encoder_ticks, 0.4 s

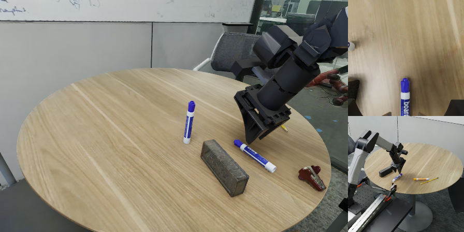R joints 1 131 91 -25 0 0, 485 3 56, 43 -1 -90, 1 -100 1, 40. Camera 268 403 334, 71 -50 -51, -53 -84 8
2055,3539,3088,1763,2053,2049,40

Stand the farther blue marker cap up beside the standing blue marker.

2055,3737,3385,1477,2054,2050,40
